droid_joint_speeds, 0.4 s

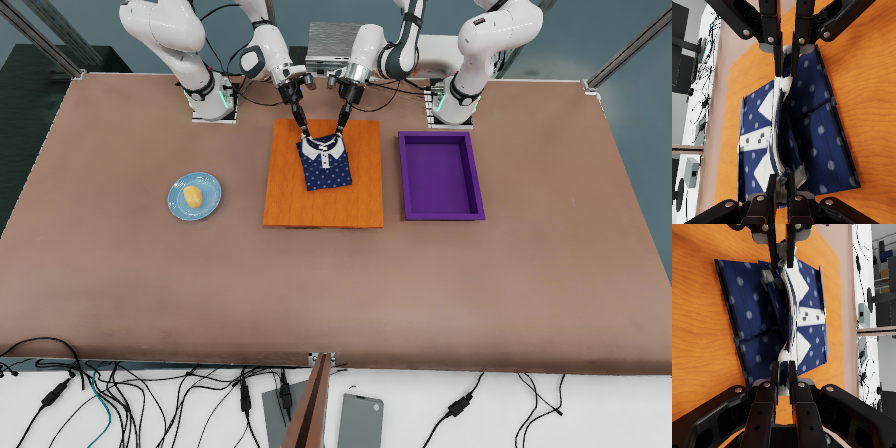R joints -16 -54 116 -162 34 198 -18, 214 -91 125, 74 36 -57, 62 -2 79, 12. L joints 18 -62 -115 -148 -45 182 25, 213 26 125, 75 -33 -58, -62 -5 -78, 12. Camera 838 29 932, -32 -1 -95, -2 100 0

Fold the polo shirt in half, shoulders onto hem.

[-0.10, 0.12, 0.05, -0.15, -0.17, 0.33, 0.00, 1.00, -0.15, -0.27, 0.13, 0.16, 0.04, -0.45, -0.25, 1.00]
